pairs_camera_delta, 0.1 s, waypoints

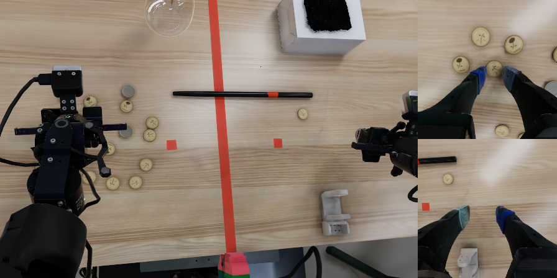R 302 -9 715, -20 -30 93, 97 5 23, 34. L -236 -35 676, -25 -21 94, 97 -6 25, 23. Camera 701, 23 -21 -95

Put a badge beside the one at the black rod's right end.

R: position x=-1 y=+0 z=+0 rotation rx=+0.1 ry=+0.1 rz=+0.1 grip=-1 | L: position x=+3 y=+2 z=+1 rotation rx=-1.0 ry=+0.4 rz=+0.5 grip=-11
